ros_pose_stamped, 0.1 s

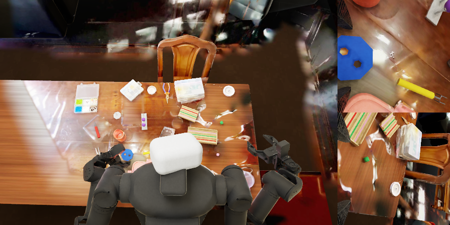R 269 -445 232, 75 31 -58, 38 -93 -1, 92. L 200 286 7, 26 -42 -87, -85 -53 0, 92. Camera -5 8 1345, 35 1 -94, 2 -100 -1
right_pose: {position: {x: 0.2692, y: -0.4452, z: 0.2318}, orientation: {x: -0.873, y: -0.168, z: -0.448, w: 0.093}}
right_gripper: {position: 0.0924}
left_pose: {position: {x: 0.1999, y: 0.2859, z: 0.0073}, orientation: {x: 0.846, y: -0.467, z: 0.225, w: 0.125}}
left_gripper: {position: 0.0924}

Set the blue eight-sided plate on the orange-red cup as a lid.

left_pose: {position: {x: 0.2006, y: 0.2851, z: 0.0072}, orientation: {x: 0.848, y: -0.464, z: 0.225, w: 0.124}}
left_gripper: {position: 0.0527}
